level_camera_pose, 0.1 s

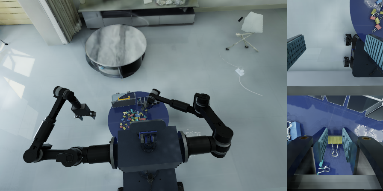R -16 1442 695, -13 96 25, 92 2 39, 23. L -453 1164 484, 1 100 -1, 100 -1 8, 84. Camera 1478, -2 86 51, 100 2 0
R496861424487596525592502539023 L387791371501600499600499508084

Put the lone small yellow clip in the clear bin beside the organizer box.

R497854424480591536590503543011
